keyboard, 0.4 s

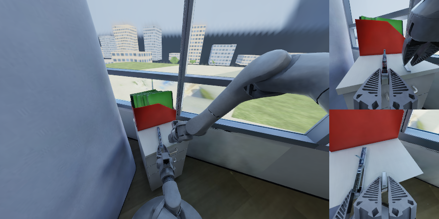R 67 602 499, -8 84 54, 99 0 14, 22. L -20 624 447, -18 20 96, 98 0 18, 26. Base. Camera 637, 0 54 84, 100 -1 0

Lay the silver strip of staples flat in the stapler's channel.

R> f5 L> x11
